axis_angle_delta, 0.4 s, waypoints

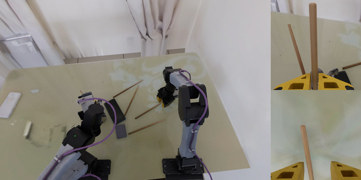R 343 -158 20, -17 21 -96, -86 -51 4, 24. L 257 207 214, 87 26 -41, 30 -95 4, 4. Camera -93 -16 915, 51 2 -86, -1 -100 -2

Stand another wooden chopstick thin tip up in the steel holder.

right position: 0.8 0.3 -0.6; rotation: 0.09 -0.96 0.25 2.0; gripper: 2.5
left position: -0.3 -0.1 -2.0; rotation: 0.69 0.51 -0.52 1.0; gripper: 0.0
